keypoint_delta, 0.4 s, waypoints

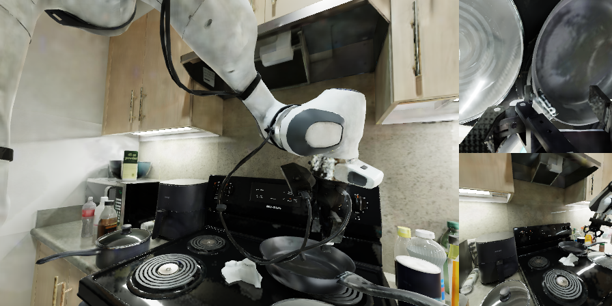R 231 166 471, 3 94 33, 8 -33 94, 62. Camera 326, 0 -8 100, 100 -3 0

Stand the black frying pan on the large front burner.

R504506502500499504500501496
